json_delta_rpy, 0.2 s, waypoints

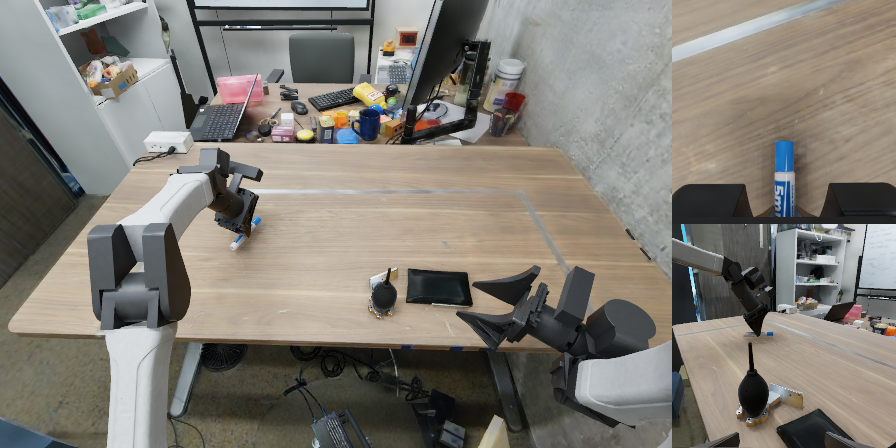R 331 -229 112, 60 80 0, 80 -60 0, 74. L 566 262 29, 47 -19 -86, -36 -93 0, 15. Camera 27 13 633, 69 2 -72, 2 -100 0

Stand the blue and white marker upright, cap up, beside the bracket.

{"right": {"position": {"x": 0.2, "y": -0.1, "z": 0.1}, "rotation": {"roll": 0.0, "pitch": -0.1, "yaw": 0.0}}, "left": {"position": {"x": -38.3, "y": 24.0, "z": 28.4}, "rotation": {"roll": 0.7, "pitch": -0.7, "yaw": -10.2}, "grip": 0.00}}
